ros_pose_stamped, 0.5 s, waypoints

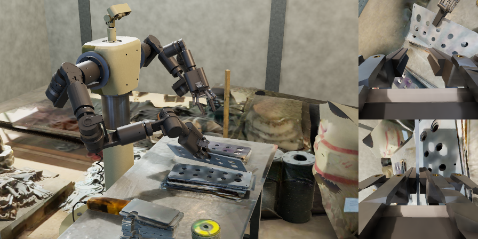R 520 -154 165, 28 65 -70, -11 -71 -70, 4. L 467 24 299, 48 -32 -81, -81 -52 -27, 38. Camera 948 -1674 900, -32 88 -34, 94 34 0
right_pose: {position: {x: 0.5199, y: -0.1539, z: 0.1653}, orientation: {x: -0.917, y: 0.105, z: -0.113, w: 0.368}}
right_gripper: {position: 0.0043}
left_pose: {position: {x: 0.4668, y: 0.0235, z: 0.2988}, orientation: {x: 0.818, y: -0.487, z: 0.304, w: 0.014}}
left_gripper: {position: 0.0378}

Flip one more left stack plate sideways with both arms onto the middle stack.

right_pose: {position: {x: 0.5481, y: -0.1756, z: 0.1392}, orientation: {x: -0.886, y: -0.009, z: -0.051, w: 0.460}}
right_gripper: {position: 0.0000}
left_pose: {position: {x: 0.4647, y: 0.0218, z: 0.2977}, orientation: {x: 0.818, y: -0.489, z: 0.304, w: 0.013}}
left_gripper: {position: 0.0397}
